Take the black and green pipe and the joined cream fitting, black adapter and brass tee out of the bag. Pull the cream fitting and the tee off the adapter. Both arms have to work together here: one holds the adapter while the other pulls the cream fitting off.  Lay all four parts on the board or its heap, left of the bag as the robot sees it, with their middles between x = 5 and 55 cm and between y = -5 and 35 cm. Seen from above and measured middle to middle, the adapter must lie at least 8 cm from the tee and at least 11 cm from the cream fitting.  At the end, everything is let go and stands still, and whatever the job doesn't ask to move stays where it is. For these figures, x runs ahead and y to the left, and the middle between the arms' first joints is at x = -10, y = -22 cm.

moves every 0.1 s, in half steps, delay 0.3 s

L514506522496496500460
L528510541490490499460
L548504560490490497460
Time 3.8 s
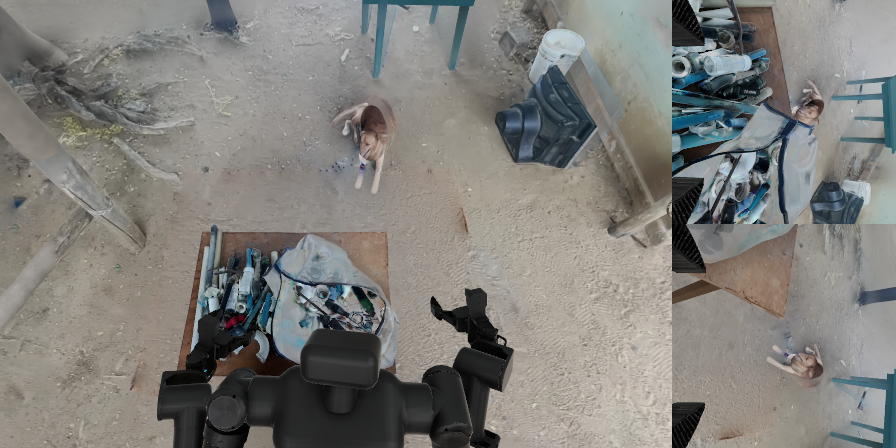C560 R588810364481559579597502522105e577798244 L423808347529556578594498466105e419772219

L549502566492490499466e463588617
L551502568492490499484e481590635
L550506560490490499493
L558502561490488497500
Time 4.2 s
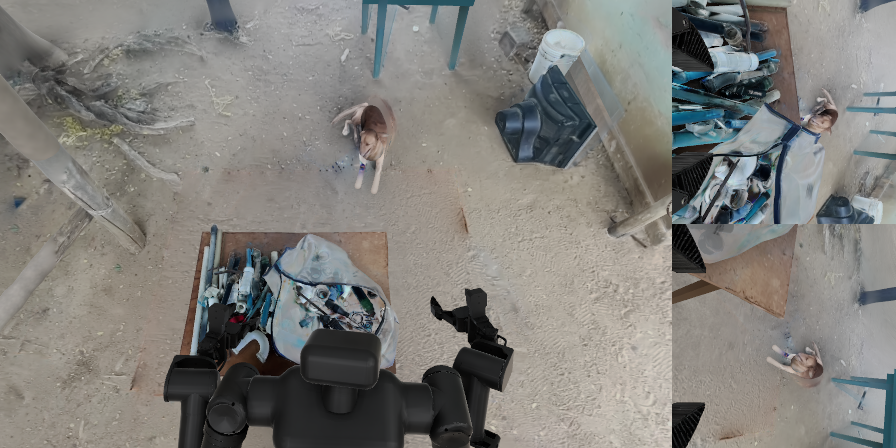C560 R588810364481559579597502522105e577798244 L429812356522563575597494476063e416785233

L564500559491486495500
L536504538490490497500e480514588
L551508534486488498500e490514589
L565510533484486498500
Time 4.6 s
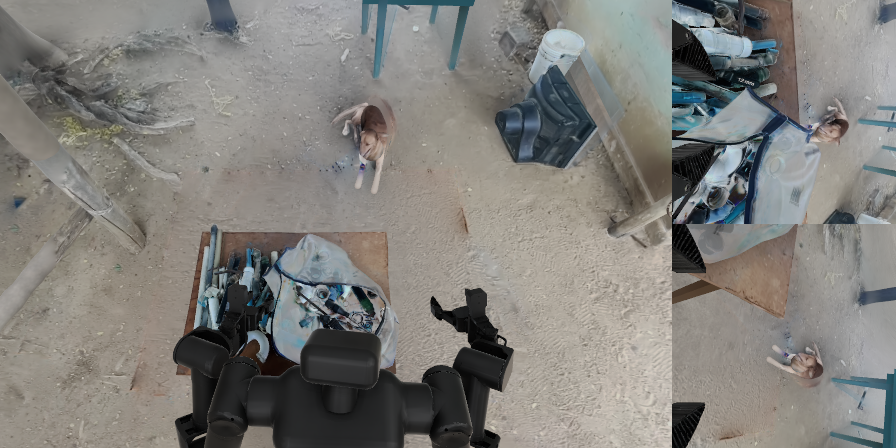C560 R588810364481559579597502522105e577798244 L438814365516568572599492485057e417798257

L583514529482486496500e485502581
L560512519486492496500e468490549
L558512502488494499500
L563508499486488500500
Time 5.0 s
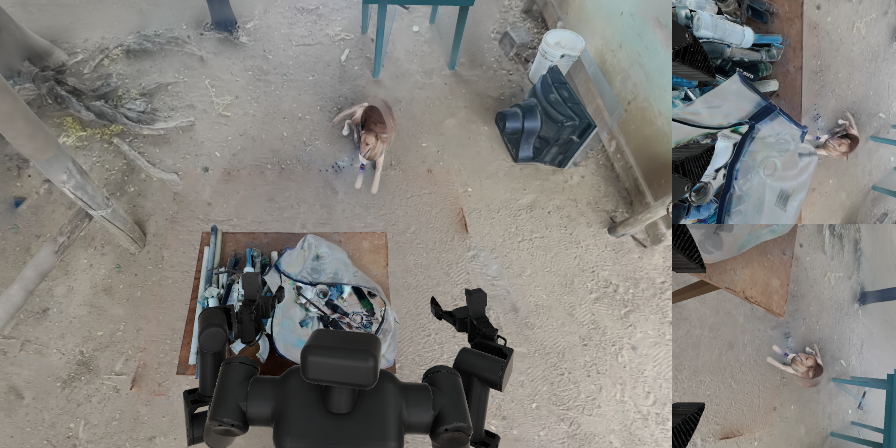C560 R588810364481559579597502522105e577798244 L448815372510574567599490497057e415800270

L587506498484490496500e429458575
L553506498492496499500
L548508487492496503500
L564506483488490499500e391364647
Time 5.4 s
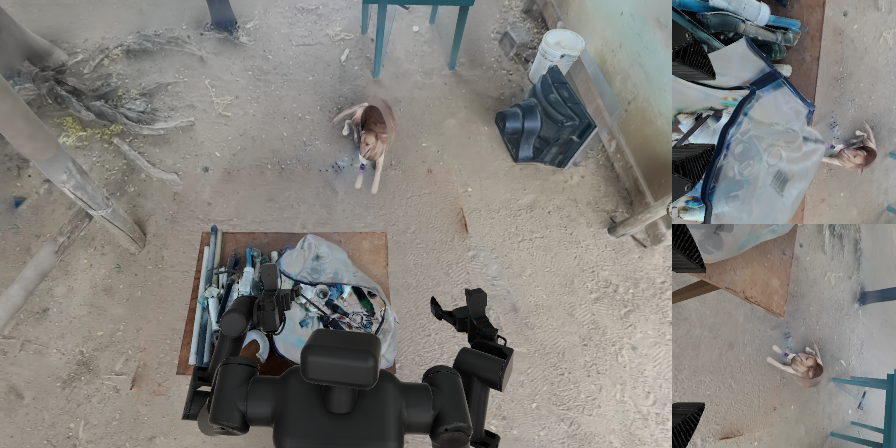C560 R588810364481559579597502522105e577798244 L461816373506580560599487506057e408796282

L571506478486488502500e415318702
L545512479490490503500e455356654
L539516478487484507500e493342670
L545516479483480506500e540328686
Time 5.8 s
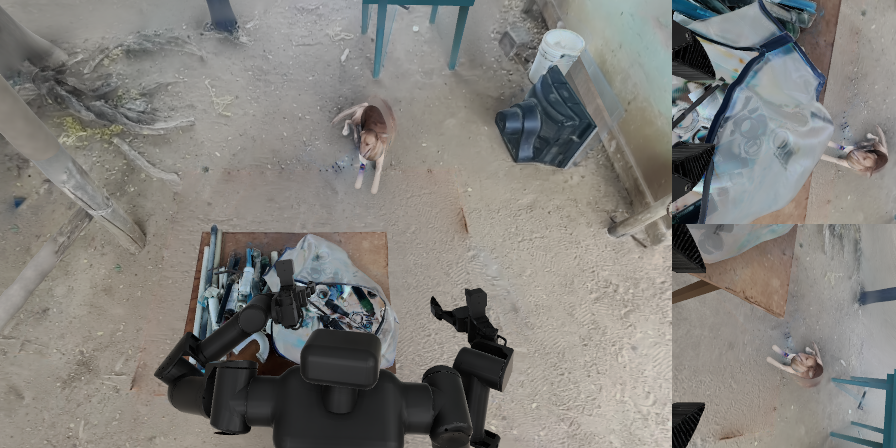C560 R588810364481559579597502522105e577798244 L473816371507582556598486509057e395781301

L557514478483480506500e582334684
L531512489489484511500e575362641
L527510495491482513500e592384617
L543504497493484509500
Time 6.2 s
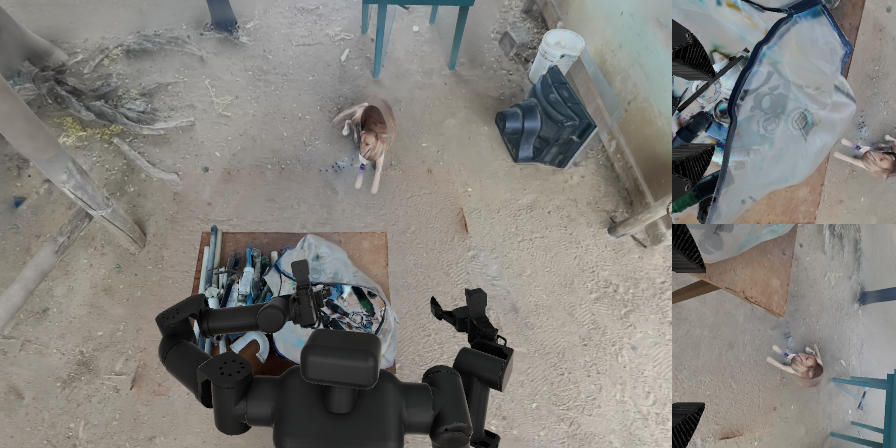C560 R588810364481559579597502522105e577798244 L485817366507587549597483517057e397762325

L566500489492488503500
L543502493494494501500
L543498493494494499500
L556502486490488499500e578482525
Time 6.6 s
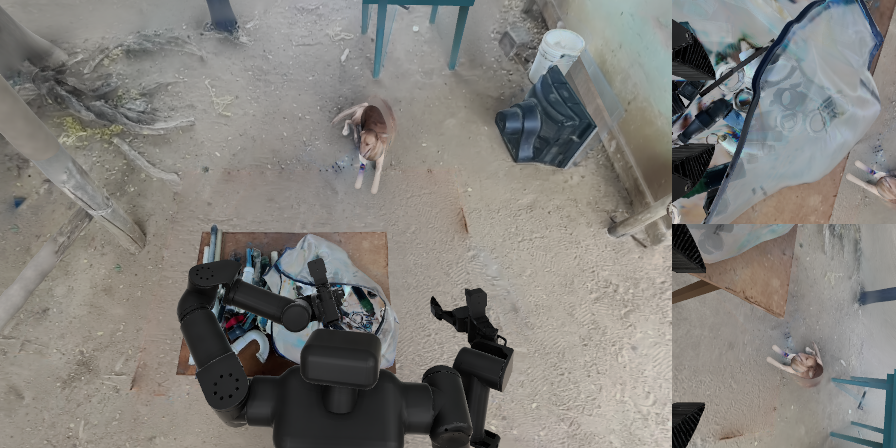C560 R588810364481559579597502522105e577798244 L494819364497591541595490529057e414746343

L576500484488488499500e594484525
L547498495494492499500
L547504497494490497500
L557514492488486499500e568502506
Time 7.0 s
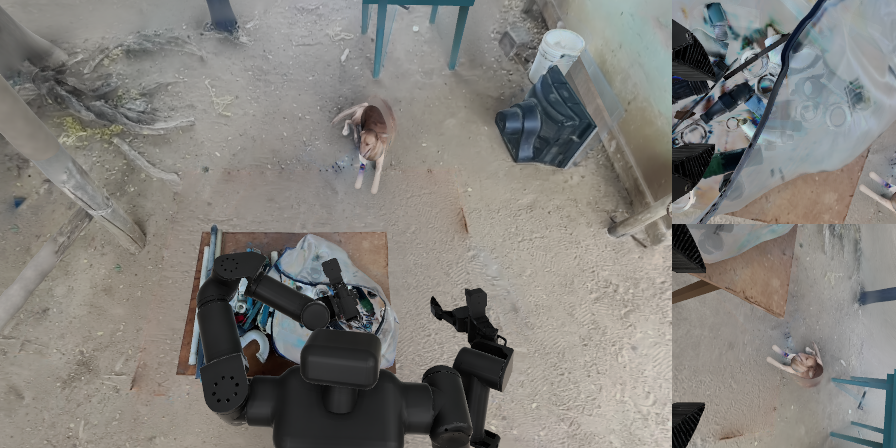C560 R588810364481559579597502522105e577798244 L506819361494594534593492537057e430744349

L574520486484486496500e582502503
L547508497494490497500
L536524504
L540546504498498500500
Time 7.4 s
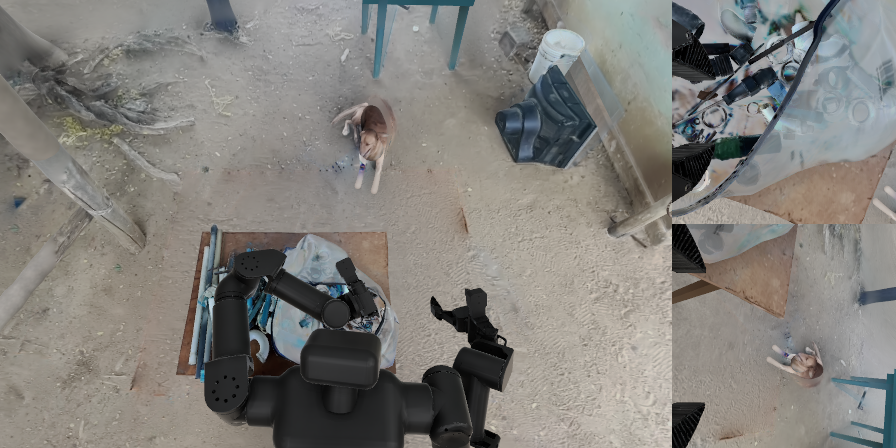C560 R588810364481559579597502522105e577798244 L517822359493596526589494545057e442745350

L546560501496498502500e555518492
L526538501e539500496
L515534508
L513540513
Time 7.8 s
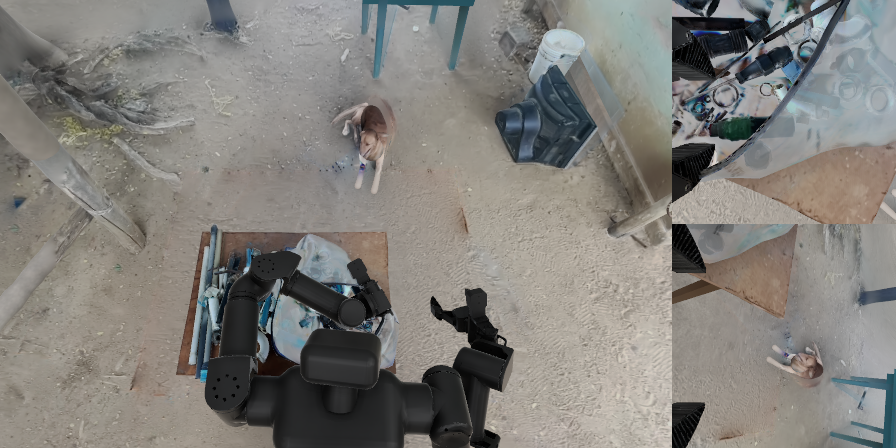C560 R588810364481559579597502522105e577798244 L525829359493597525588494547057e450747349

L511548505
L509540505
L508532503
L506518499
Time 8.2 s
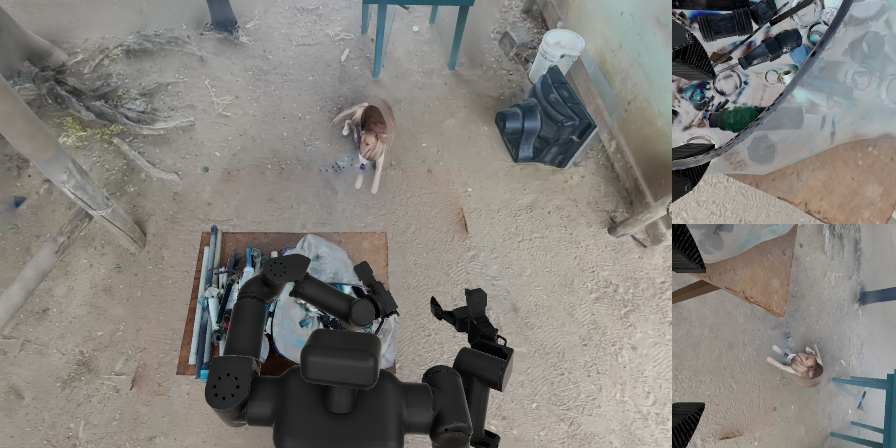C560 R588810364481559579597502522105e577798244 L528836361493596525588495547057e455750348

L506514499
L508514503
L506516501
L504514500
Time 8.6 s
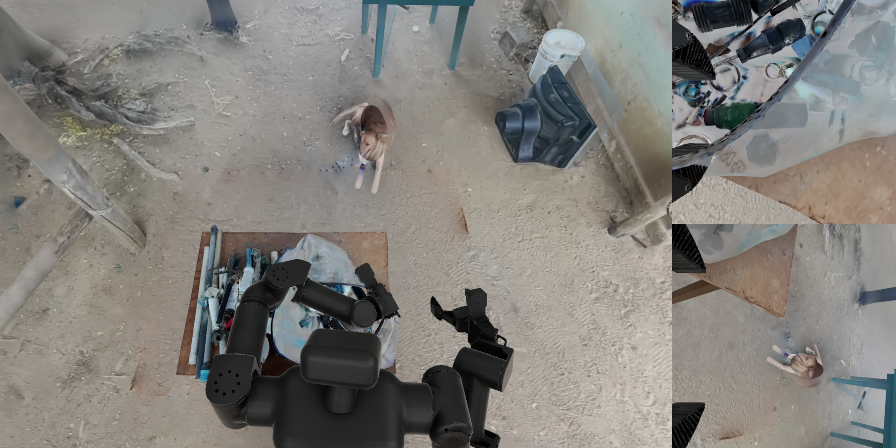C560 R588810364481559579597502522105e577798244 L529841362492596525588495547057e456756346

L504512500
L506512501
L504512498
L504510498
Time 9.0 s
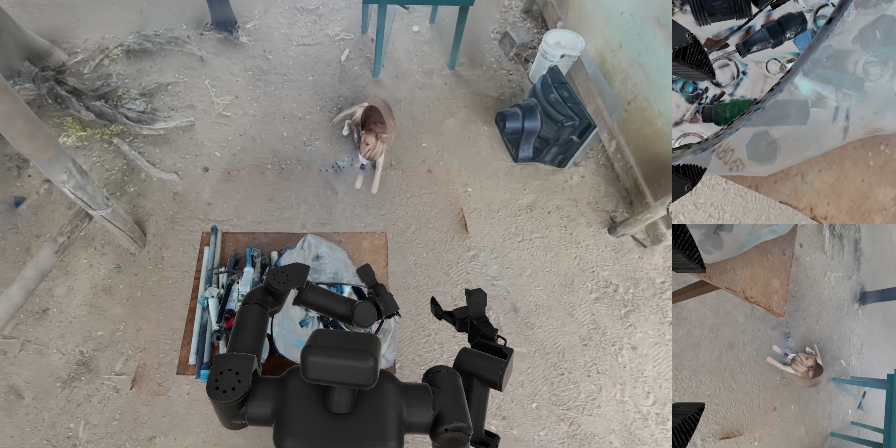C560 R588810364481559579597502522105e577798244 L530843363492596525588495547057e456760344

L502504500
hold
hold
hold
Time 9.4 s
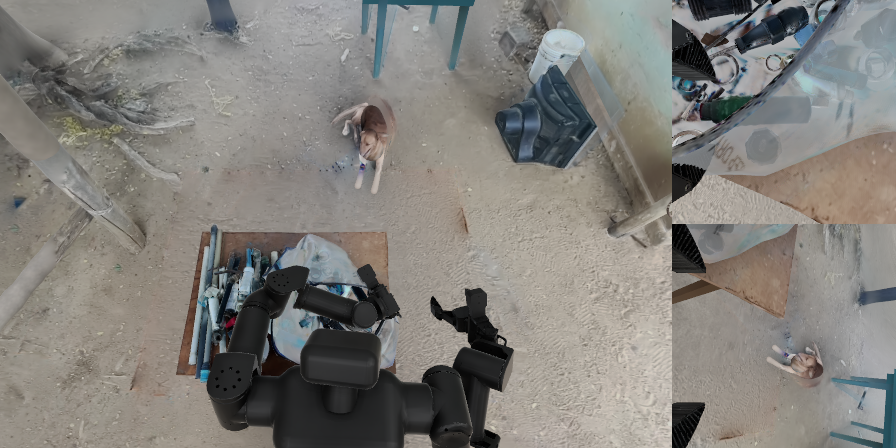C560 R588810364481559579597502522105e577798244 L530845363492596525588495547057e456762343

L497524506500498500500
L495548509500496500500
L493540505
L496536504
L499534510502498500500
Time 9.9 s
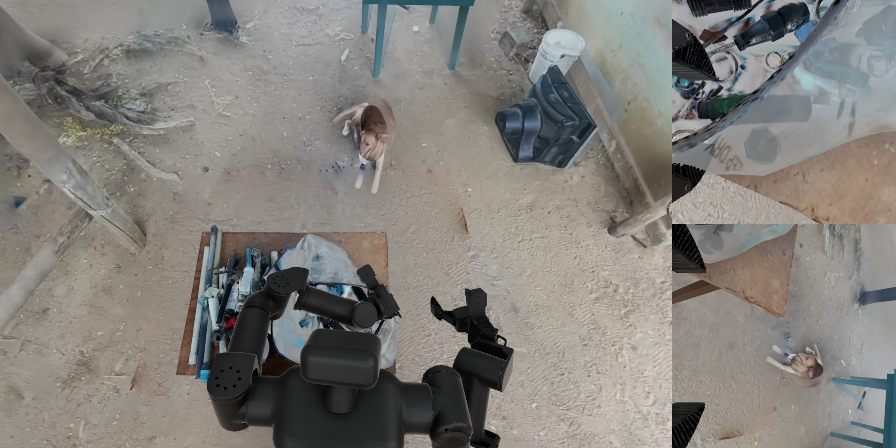C560 R588810364481559579597502522105e577798244 L530849364492596526588494548057e456765342

L495538508e500536478
L498534500
L500516502
L500512500
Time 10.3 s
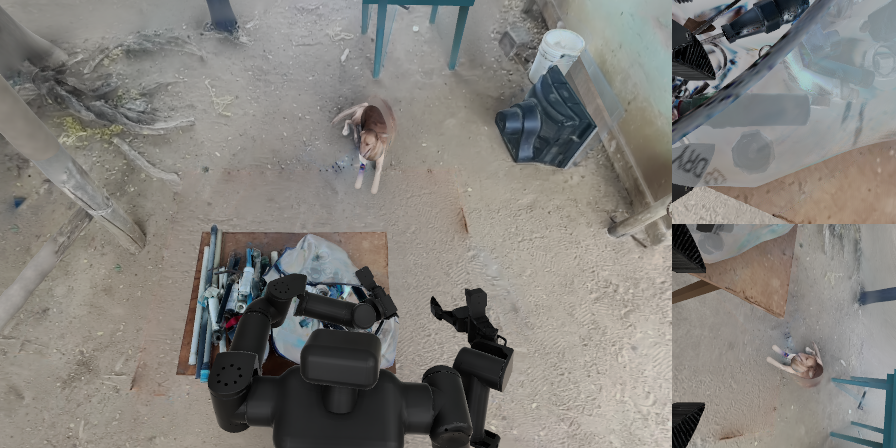C560 R588810364481559579597502522105e577798244 L529856365491596526587495549057e456770339

L500514504
L498516504
L500514502
L500512504
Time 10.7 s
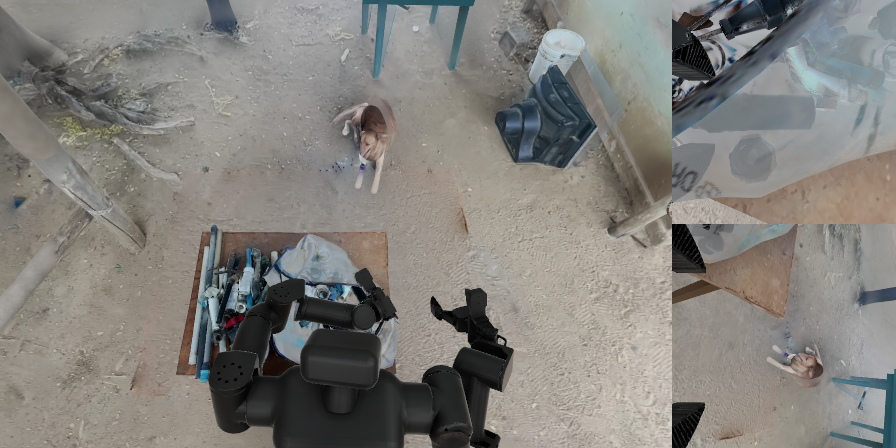C560 R588810364481559579597502522105e577798244 L529859366491596526587495549057e456774336

L500512502
L500510502
L500508500
L502504502500498500460
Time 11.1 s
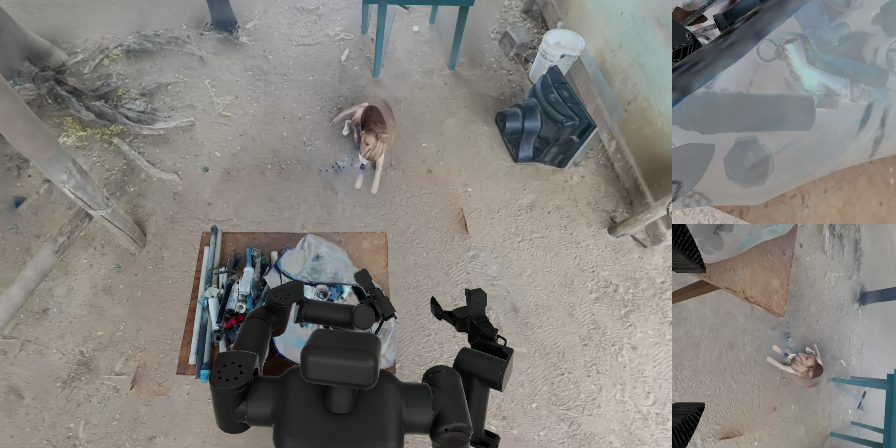C560 R588810364481559579597502522105e577798244 L528862367491596526587495549057e456776334

L502502500500500500460
L500504496498500498460e502496504
L498502498498500500462e501490508
L498502498500500502462
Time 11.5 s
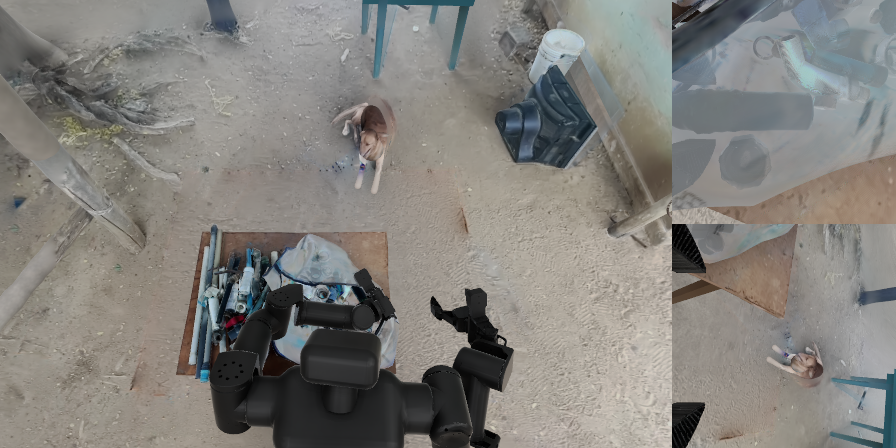C560 R588810364481559579597502522105e577798244 L529862367491596526587495549039e456778333

L498502498500500502462
L502502496e501494506
Le501490508
Le501492506
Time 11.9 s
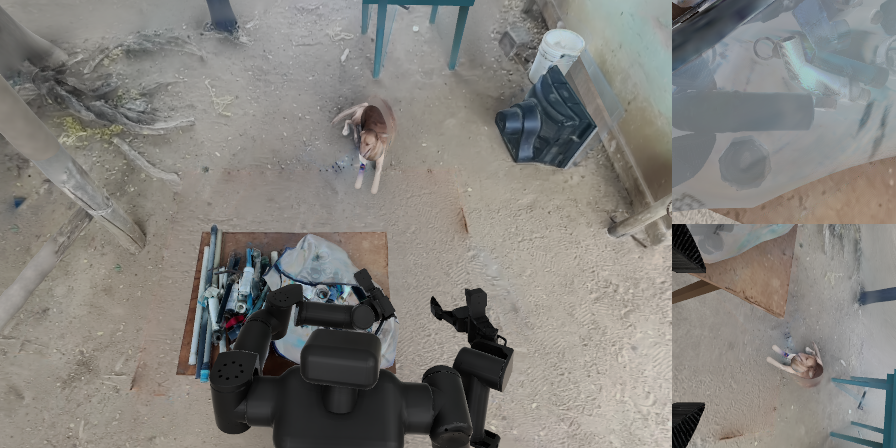C560 R588810364481559579597502522105e577798244 L528862367491596526587495550039e456778333

Le501492506
L497474490498504500490
L496444483498506500490
L480414480498510498490
L469398474498512496490
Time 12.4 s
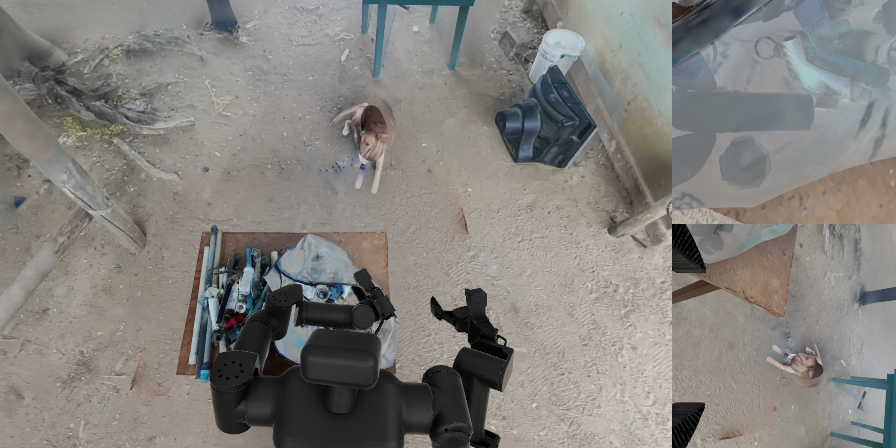C560 R588810364481559579597502522105e577798244 L528861366491597524587496549039e453777334

L447400470498512496490
L439408467498512496490e428414548
L421418471500512500490e419414539
L414422476500514500490
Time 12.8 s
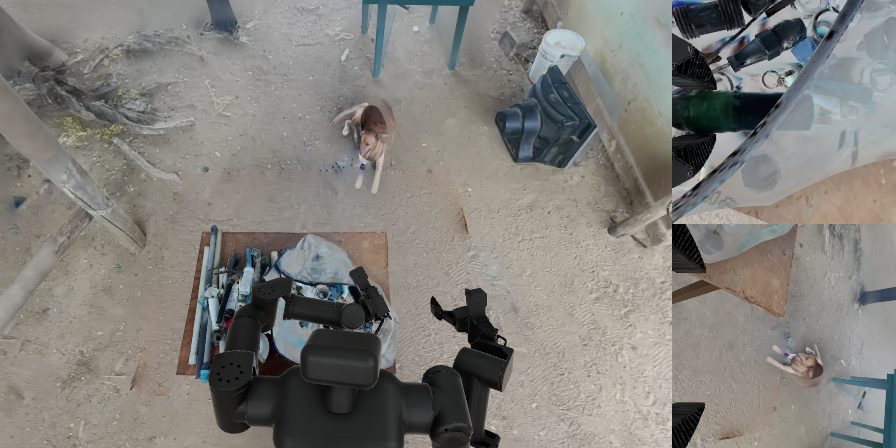C560 R588810364481559579597502522105e577798244 L521844359494597522590496543039e442770339

L419446483498512500490
L428462494500510498490
L434468497500508498490e426444496
L458476501e457444503
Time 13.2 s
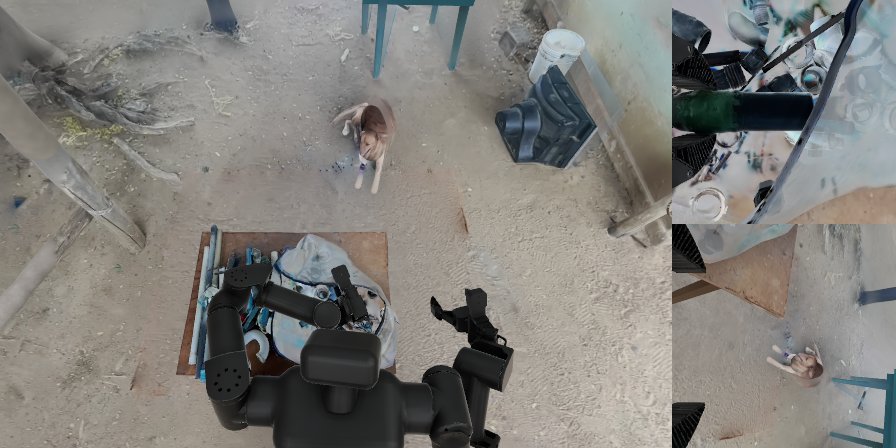C560 R588810364481559579597502522105e577798244 L505831353496598520594497535039e426757344

L455482509502504500490
L439490509500506500490
L422492510498506500490
L453492509e454454483
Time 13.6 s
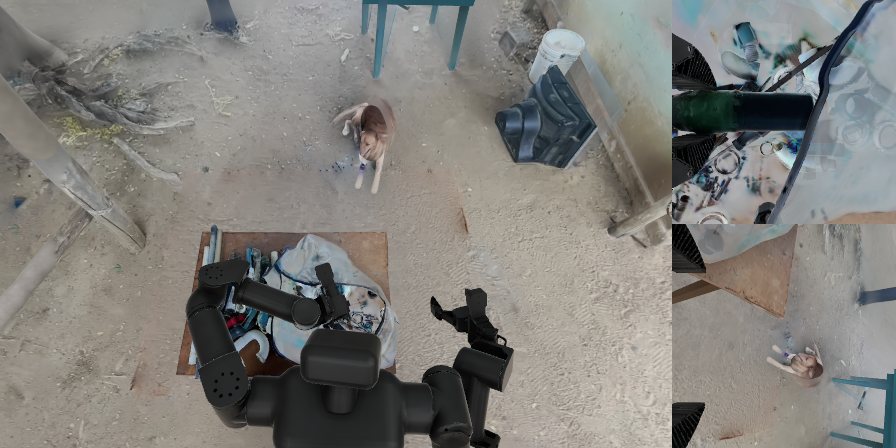C560 R588810364481559579597502522105e577798244 L493827353498598519595496530039e411748342

L453492509500504500490e458452483
L438490513502508500490
L422494513500506500490
L451494511
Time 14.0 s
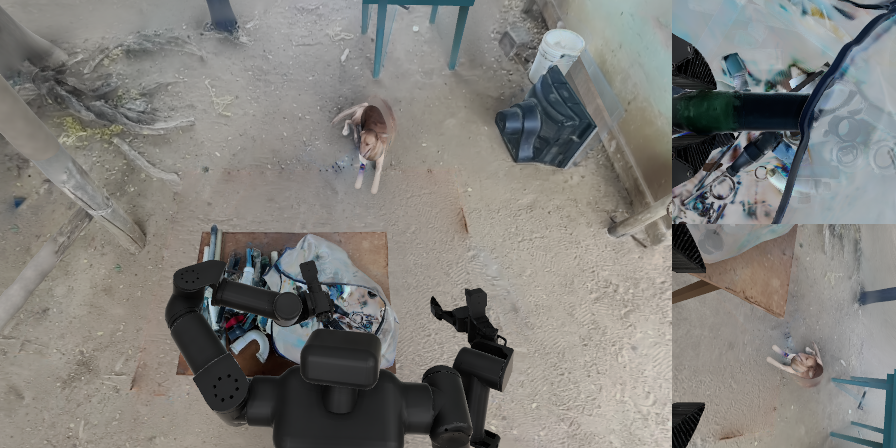C560 R588810364481559579597502522105e577798244 L483826353499599517596496527039e401743337

L451494511500504500490
L440494511500508500490
L422494513500506500490
L448494514
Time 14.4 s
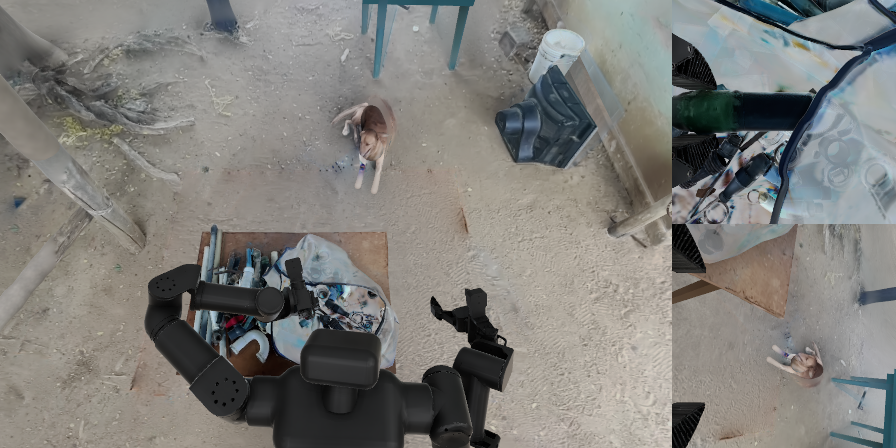C560 R588810364481559579597502522105e577798244 L470826354501599515597496522039e389737328

L448496514500502500490
L438496513500506500490
L419498519500506502490
L448498516
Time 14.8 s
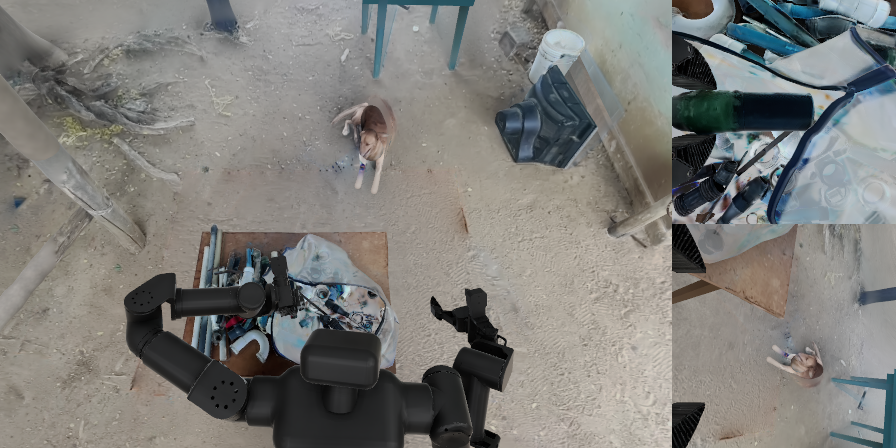C560 R588810364481559579597502522105e577798244 L460825355502599514598495518039e382735319

L448500516502502502490
L438502515500506500490
L419504519500506500490
L446500518
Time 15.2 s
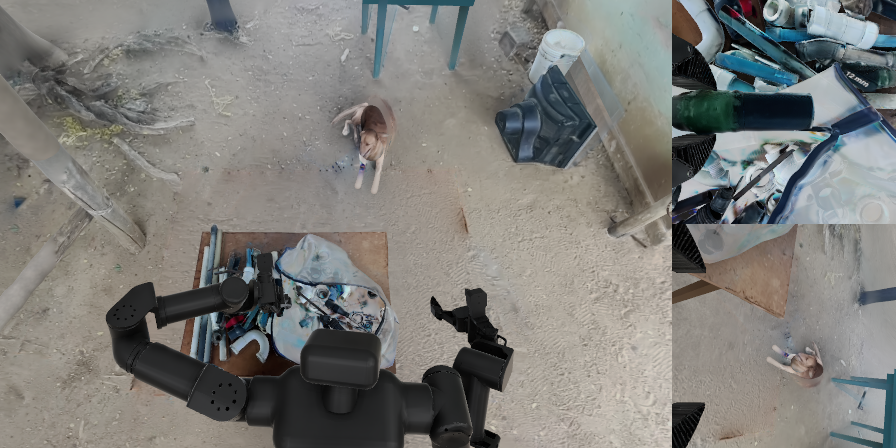C560 R588810364481559579597502522105e577798244 L449825357503599513599495514039e376733311

L446504516500502502490
L438508517500506502490
L419512521500504502490
L446506516
